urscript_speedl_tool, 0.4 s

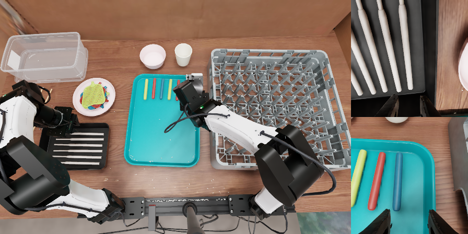R 63 700 342, 1 74 67, 100 -2 1, 32. L -377 694 205, 15 99 3, 11 -5 99, 22. Camera 793, 0 94 33, 100 1 0

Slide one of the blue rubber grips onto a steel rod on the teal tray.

speedl(in_tool([0.004, -0.016, 0.018, -0.03, -0.06, -0.01]), a=5) # right
rq_move(170) # right
speedl(in_tool([0.020, 0.003, 0.004, 0.09, -0.09, -0.12]), a=5) # left
rq_move(200) # left
